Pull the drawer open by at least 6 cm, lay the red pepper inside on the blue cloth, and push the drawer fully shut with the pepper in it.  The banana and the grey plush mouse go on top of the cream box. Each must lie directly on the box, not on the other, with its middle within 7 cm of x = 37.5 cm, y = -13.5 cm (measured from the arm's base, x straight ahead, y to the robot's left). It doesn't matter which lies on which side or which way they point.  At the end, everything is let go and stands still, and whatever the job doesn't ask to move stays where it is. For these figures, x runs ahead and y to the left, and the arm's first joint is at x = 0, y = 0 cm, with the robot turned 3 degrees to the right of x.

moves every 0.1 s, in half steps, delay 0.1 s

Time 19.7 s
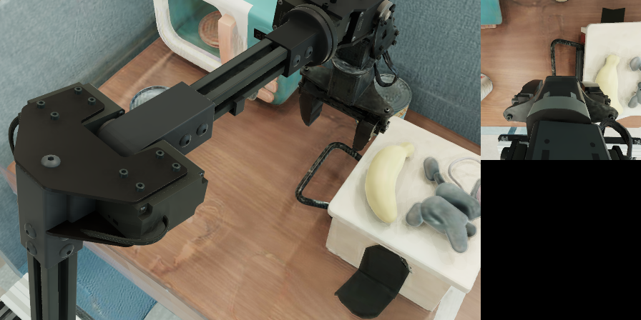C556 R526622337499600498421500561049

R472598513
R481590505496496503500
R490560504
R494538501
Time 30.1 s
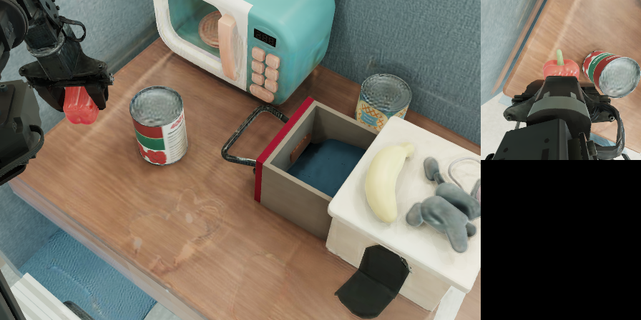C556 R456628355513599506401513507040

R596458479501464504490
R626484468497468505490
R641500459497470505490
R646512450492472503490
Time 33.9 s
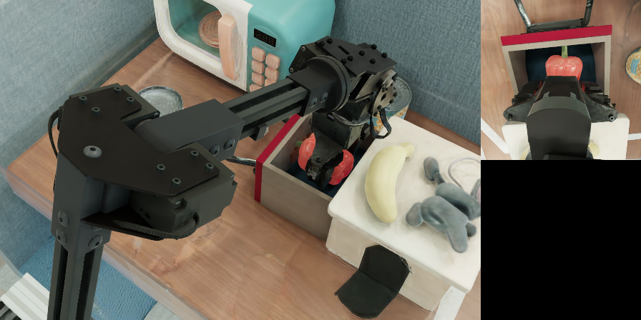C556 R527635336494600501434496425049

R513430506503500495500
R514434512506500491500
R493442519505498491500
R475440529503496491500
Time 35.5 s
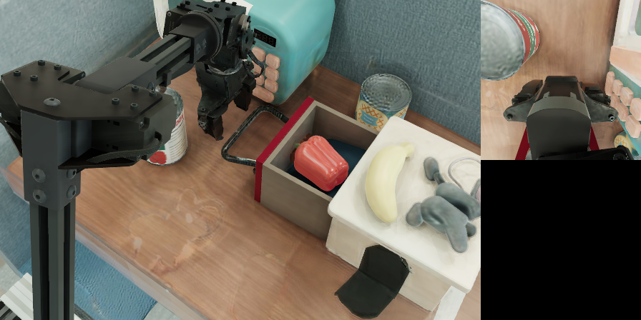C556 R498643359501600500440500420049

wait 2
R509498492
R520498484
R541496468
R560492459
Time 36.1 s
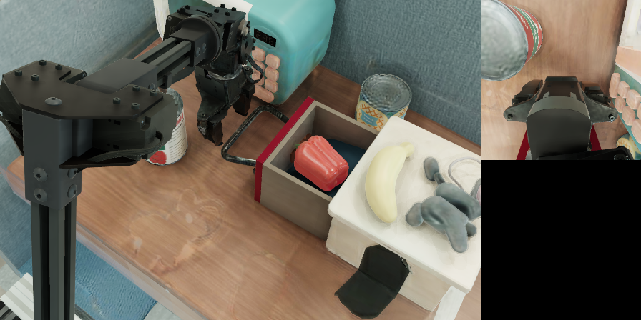C556 R498644358501600498442499419049

R571488453
R580484447502506500500
R580486447502506500500
R576484450502506498500
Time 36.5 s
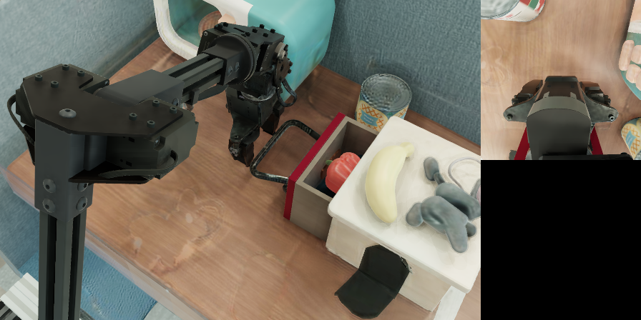C556 R508645350500600497444498417049

R564484458502506498500
R551488467
R540490473
R531488480
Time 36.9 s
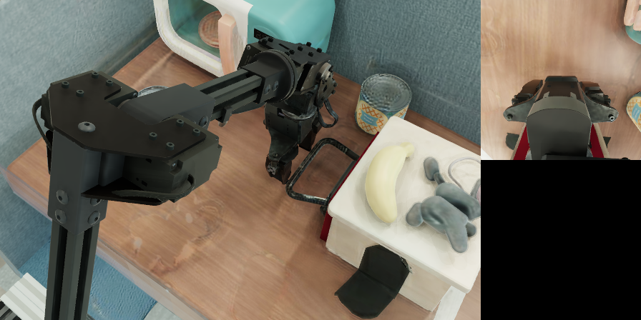C556 R518644344500600498442499418049

R522490486
R515490491
R511490494
R509490494
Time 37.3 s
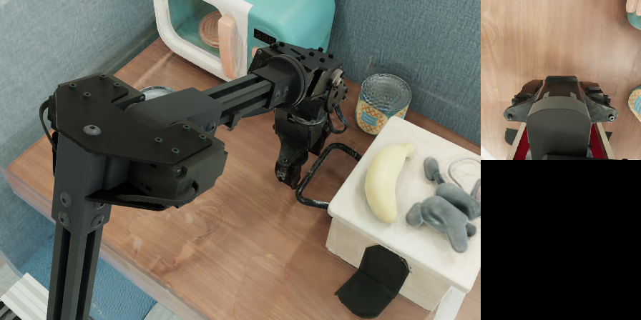C556 R520644343500600499442499418049

R509490494
R511490494
R510490496
R506494497
R508494497
R506496497
R504498497
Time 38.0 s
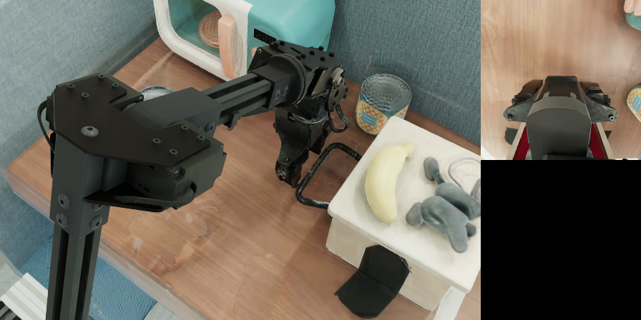C556 R520643343500600499442500418049

R504498497
R504498497
R504500497
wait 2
R493496505
R482492511
R466468516
R449444521
R447436523
R446438526502494500500
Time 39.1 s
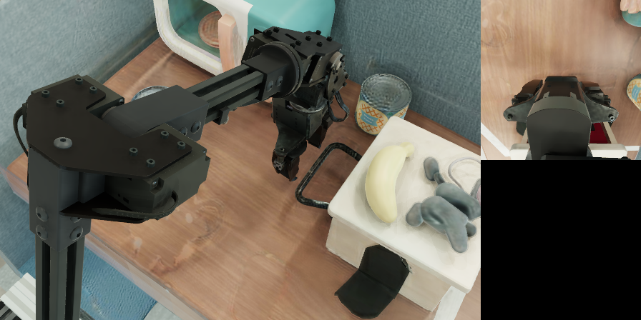C556 R519636341501600498438499421049

R454458524502494500500
R462470525504494499500
R472484523504494499500
R476492523504494499500
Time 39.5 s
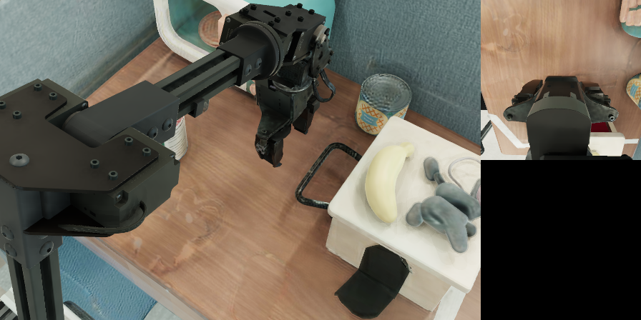C556 R514629340500600496438497421049

R479496522504494501500
R479496522502494502500
R479496522
R479498522
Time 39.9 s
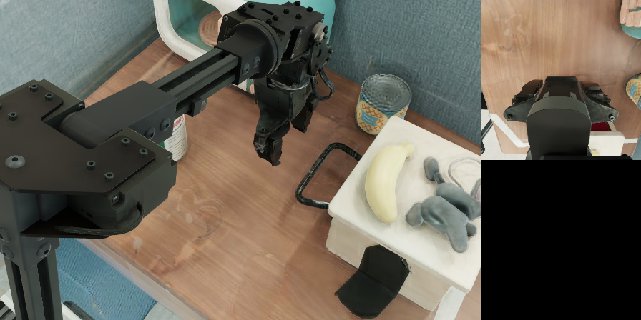C556 R514629340500600496439497421049

R485498519
R492498512
R497500507
hold
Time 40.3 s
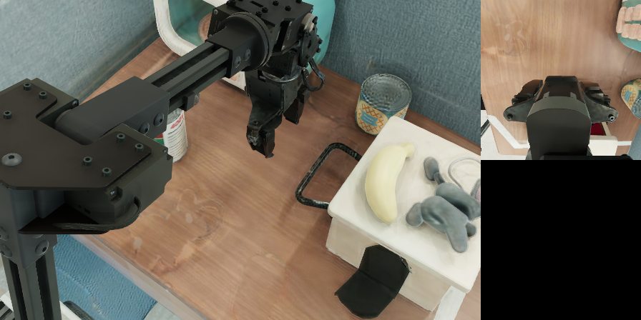C556 R512628343501600497441498419049

hold
hold
hold
hold
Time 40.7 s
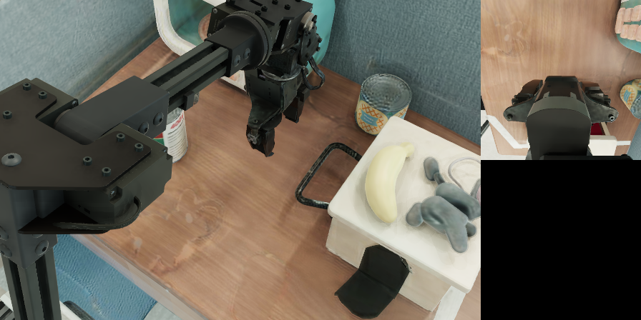C556 R512628343501600497441498419049

hold
hold
hold
hold
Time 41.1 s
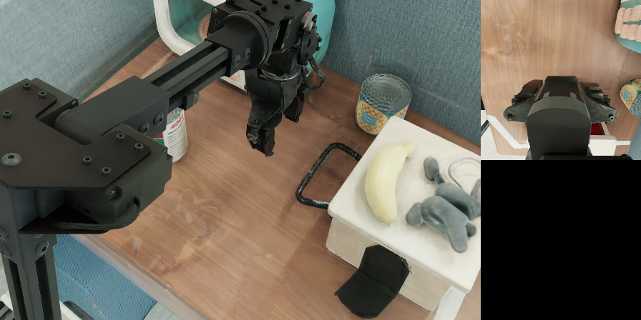C556 R512628343501600497441499419049

hold
hold
hold
hold
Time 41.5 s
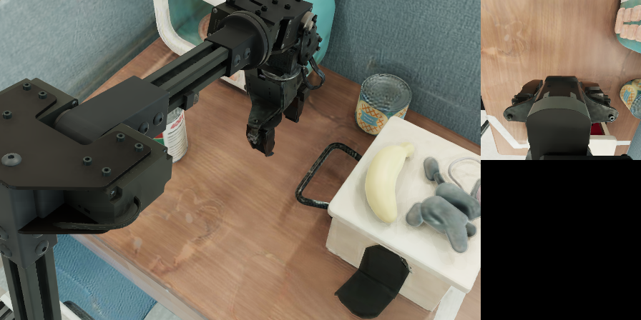C556 R512628343501600497441499419049

done
